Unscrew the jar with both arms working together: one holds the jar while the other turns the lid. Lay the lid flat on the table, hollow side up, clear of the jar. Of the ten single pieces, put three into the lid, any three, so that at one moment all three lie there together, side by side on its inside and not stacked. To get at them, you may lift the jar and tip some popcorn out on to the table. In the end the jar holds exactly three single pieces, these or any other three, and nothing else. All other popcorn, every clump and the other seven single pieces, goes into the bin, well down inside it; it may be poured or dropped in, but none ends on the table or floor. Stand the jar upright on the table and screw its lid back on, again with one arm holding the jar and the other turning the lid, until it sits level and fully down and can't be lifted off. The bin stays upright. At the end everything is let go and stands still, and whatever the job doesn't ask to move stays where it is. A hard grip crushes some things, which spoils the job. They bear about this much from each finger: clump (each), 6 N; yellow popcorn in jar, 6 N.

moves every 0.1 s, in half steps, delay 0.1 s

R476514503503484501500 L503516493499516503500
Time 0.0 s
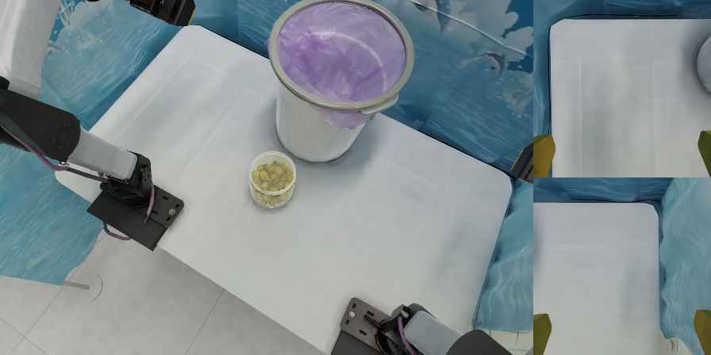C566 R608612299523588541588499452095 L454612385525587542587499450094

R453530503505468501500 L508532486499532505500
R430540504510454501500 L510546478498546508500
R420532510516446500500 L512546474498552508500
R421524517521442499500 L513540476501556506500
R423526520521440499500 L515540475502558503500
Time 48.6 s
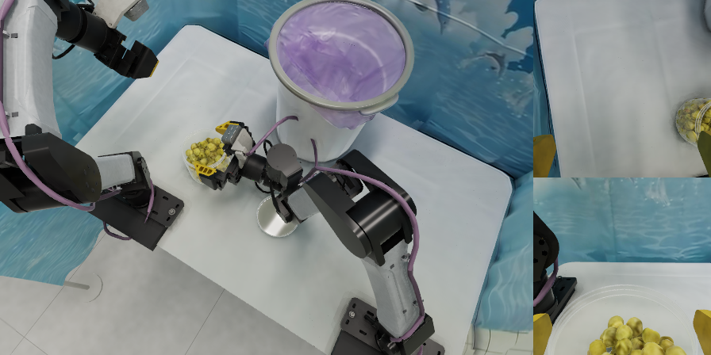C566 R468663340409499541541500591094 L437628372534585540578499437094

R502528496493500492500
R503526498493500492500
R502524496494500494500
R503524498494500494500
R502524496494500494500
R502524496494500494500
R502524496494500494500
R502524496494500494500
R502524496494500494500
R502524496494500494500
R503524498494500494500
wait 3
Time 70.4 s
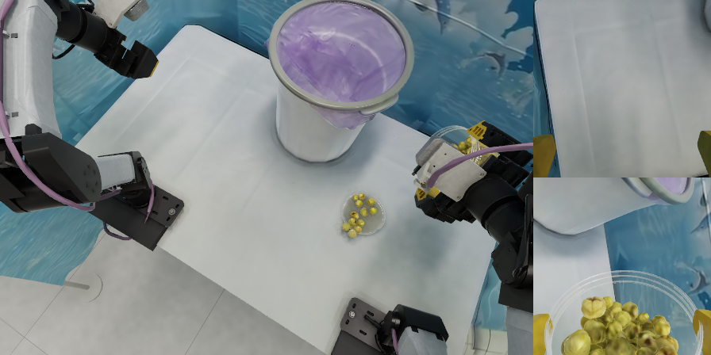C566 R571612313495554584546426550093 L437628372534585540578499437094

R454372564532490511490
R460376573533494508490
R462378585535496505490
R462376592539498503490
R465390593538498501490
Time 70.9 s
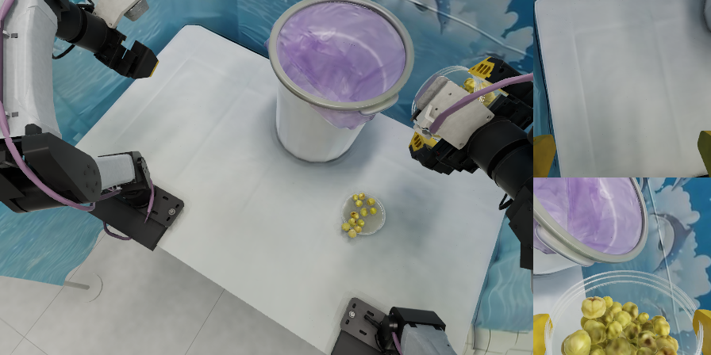C566 R563595328489545588546423545093 L437628372534585540578499437094

R467396585539500503490
R471404576537500504490
R469420577532500507490
R466430583531498509490
R465440582529498510490
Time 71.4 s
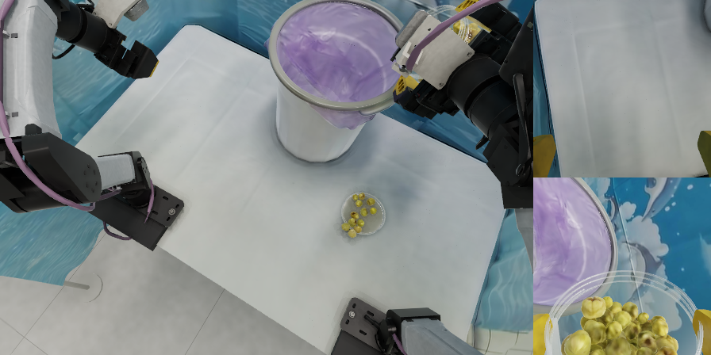C566 R556587344490537592545419537093 L437628372534585540578499437094

R461454584528498511490
R461460584525498511490
R460458582525498511490
R465464567523498496490
R468468552520498479490
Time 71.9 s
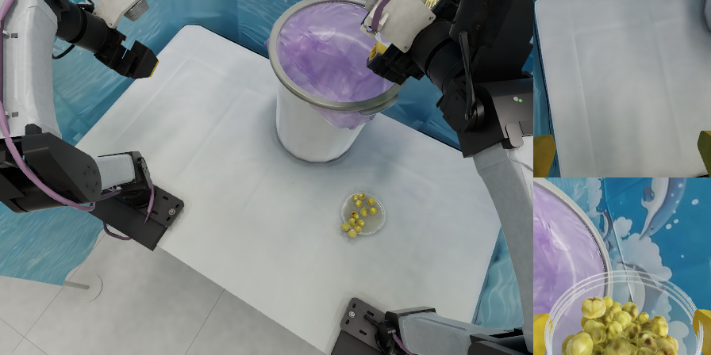C566 R550590360490536593547419536093 L437628372534585540578499437094

R477470528518498464490
R485468514516498456490
R492472502513500451490
R496476500510500447490
R496486500505500446490
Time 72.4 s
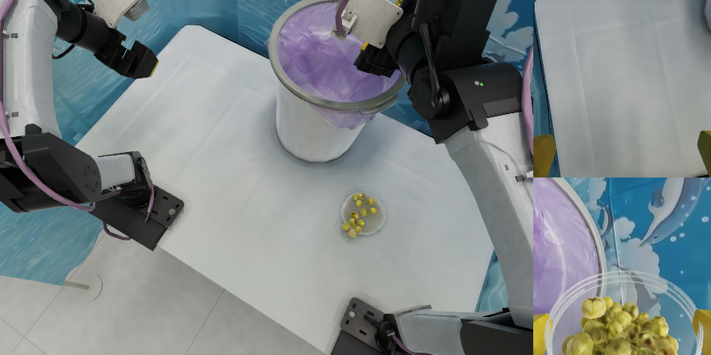C566 R546591362500536593525410535093 L437628372534585540578499437094

R496494500502500445490
R496496500500500444490
R495494499498500445490
R492490498495502445490
R492484498493504446490
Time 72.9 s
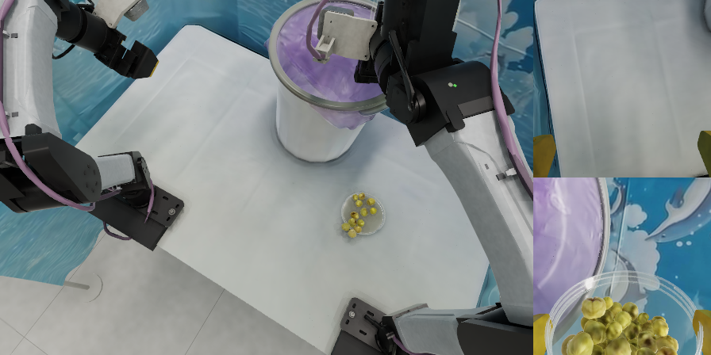C566 R544594361514539591494409540093 L437628372534585540578499437094

R492484498492504447490
R493486497488506449490
R495490496485508448490
R494494494485508448490
R494496494483508447490
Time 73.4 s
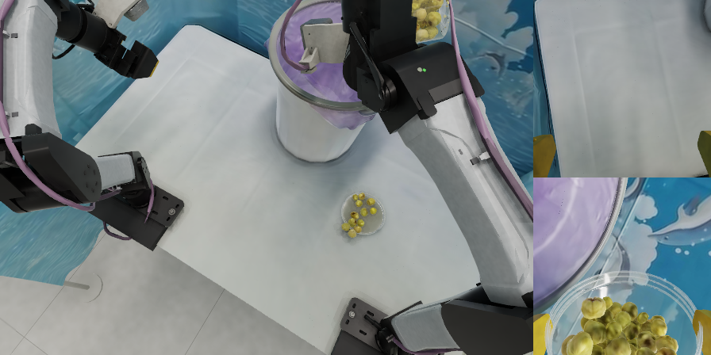C566 R541593360529540587468419549093 L437628372534585540578499437094

R497496495483510447490
R495490499481512448490
R495488499481512448490
R495488499478514448490
R496492498478514448490
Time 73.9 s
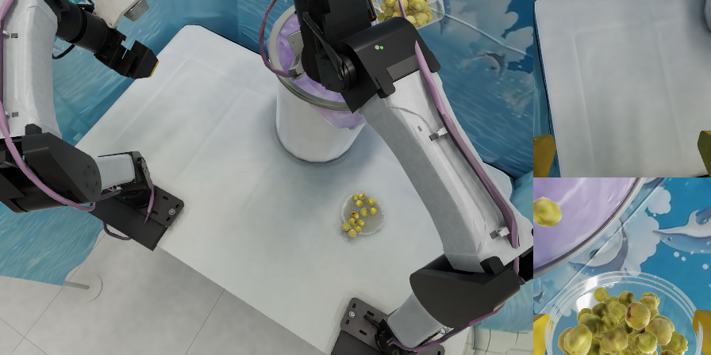C566 R537591360546538580449437559093 L437628372534585540578499437094

R500488496479516445490
R500488493480516442490
R503478493481516441490
R503472493486516441490
R508480493487512454490
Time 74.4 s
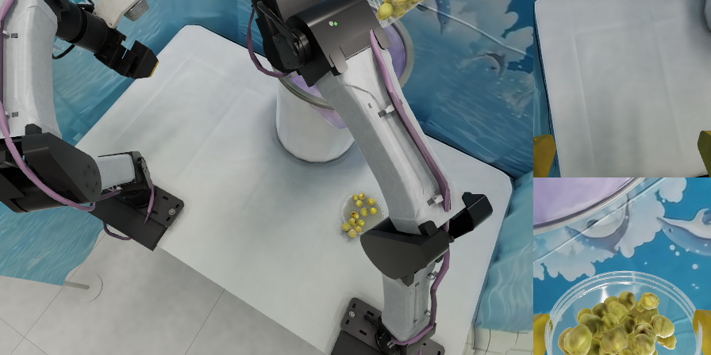C566 R534587361563527573439459567093 L437628372534585540578499437094

R509490492489508469490
R509496495491504482490
R508500498493502488490
R503504501495500491490
R501506502494500494490
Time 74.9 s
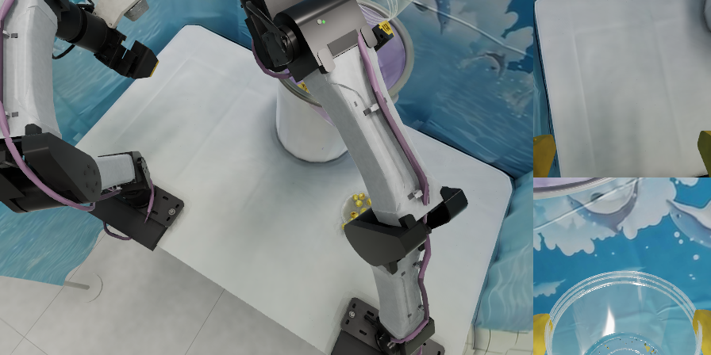C566 R535585360568521570437469571093 L437628372534585540578499437094

hold
R505488497
hold
R501504502
hold
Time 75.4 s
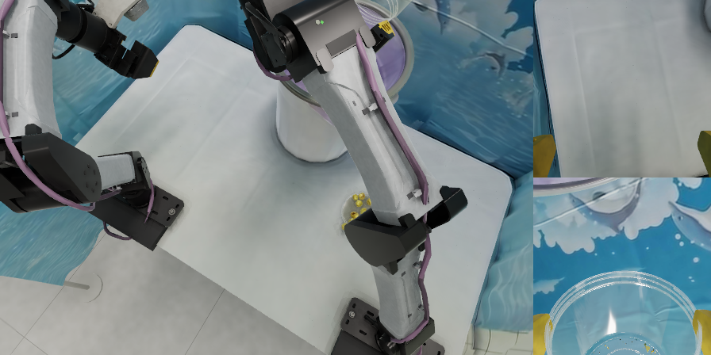C566 R535585360568521570436471571093 L437628372534585540578499437094

hold
hold
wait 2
R502494496505498509504 L500500500500500500494
R508486490509496515500 L500500500500500500494
R512476486514494524500 L500500500500500500488
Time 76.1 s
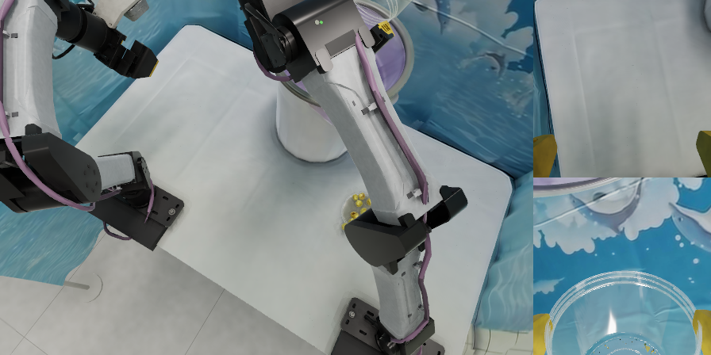C566 R535587360568522570436472571093 L437628372534585540578499437089

R517458478521494532500 L500500500500500500488
R519448477527494537500 L500500500500500500488
R520452479527494537500 L500500500500500500488
R520464483523494535500 L500500500500500500488
R517470485521494536500 L500500500500500500488
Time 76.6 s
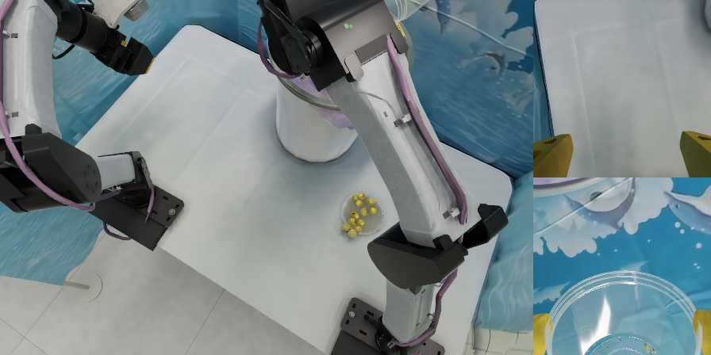C566 R539580356562525574439457566093 L437628372534585540578499437066

R520470483524494540500 L500500500500500500488
R524472481525492541500 L500500500500500500488
R531474474527492542500 L521508481502512503491
R534470471530492543500 L545514462503522505495
R530466473531492544500 L558520449502528508500
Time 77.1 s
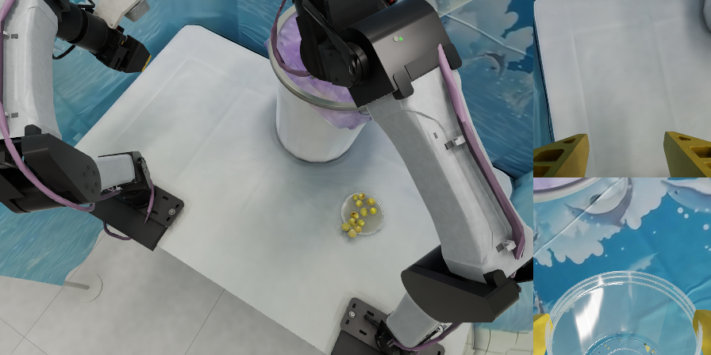C566 R545578350556529578446442561093 L440629370536585539574500433048

R530470475531492544500 L560518444503530510500
R531478477531490544500 L555520448503526510500
R531486477527490542500 L552524450502524511500
R532482476530490543500 L551524453503522510500
R531478474531490544500 L551522456504520511500
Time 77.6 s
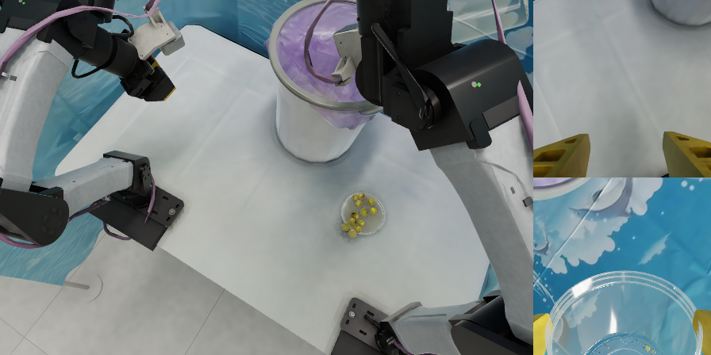C566 R554577343548530582458425552093 L454632356541586530553505415047

R531480474530488543500 L549520461506518510500
R530480475530488543500 L551520465506516510500
R530480475533488543500 L552520467507514508500
R526480477532486542500 L553518468509512507500
R526482477532486542500 L556518469509512507500
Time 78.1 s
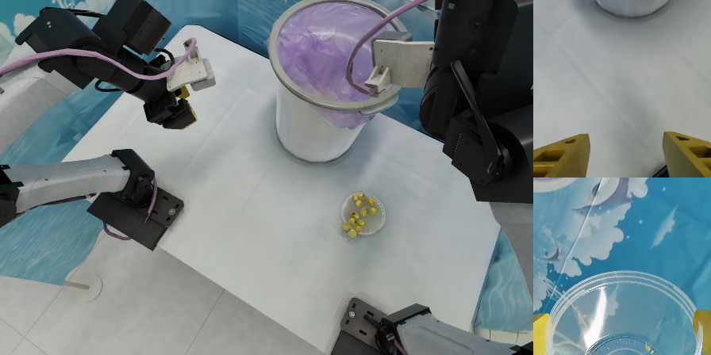C566 R565577335541530586474413542093 L466636344542588521530508405047

R525482476532486542500 L560518469509514507500
R523484477532484542500 L562520470509514507500
R524494474531484540500 L564522471509514507500
R526500473532482539500 L568520469509516504500
R524504474532482539500 L569518468508518502500
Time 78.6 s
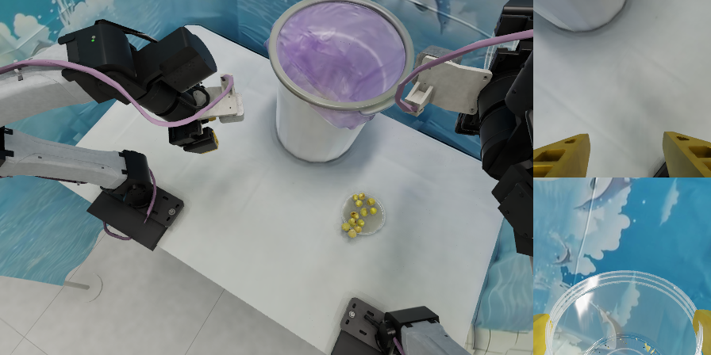C566 R575580327534528590492406532093 L478640334539591513510510401047

R521506476531482537500 L574518468508520502500
R516506479532480534500 L577516468508520502500
R512512481531478533500 L583514467509522499500
R498500492528480523500 L566500482508514493500
R495498491528480520500 L571494483508516490500
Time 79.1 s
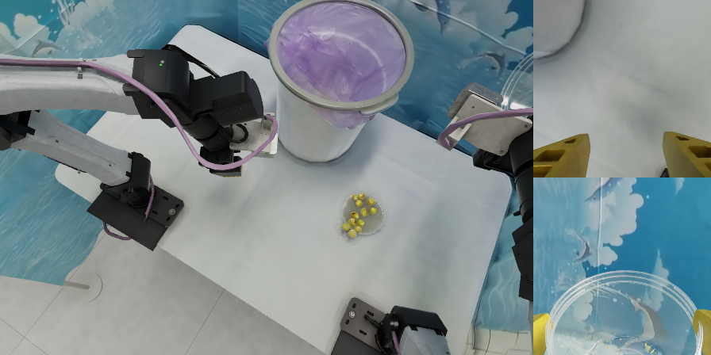C566 R586589319530525592510403523093 L490648325533594508491511401047

R499500491528480520500 L579496481507518491500
R515514482528482523500 L592504471507526496500
R505500488525484518500 L574504479507520496500
R497500490525480515500 L575504481506522494500
R497502490527478514500 L578504479506522494500
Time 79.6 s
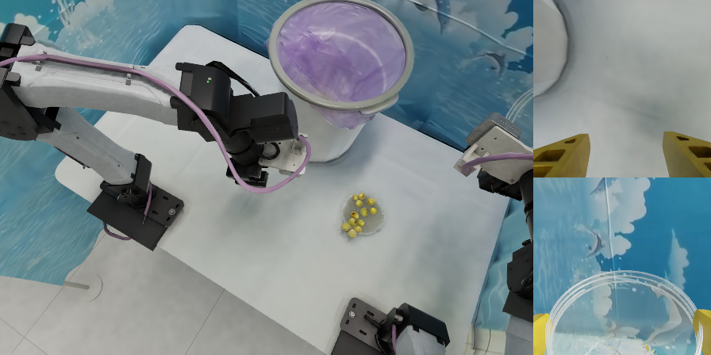C566 R590595314525521595521403516093 L502651321532595506480512403047

R511516479526482517500 L594508474505526497500
R503506489522482513500 L574508479505522497500
R493506492523478512500 L574508479502522496500
R493510492524478509500 L576508478502524496500
R501526486523482512500 L593512473502526499500
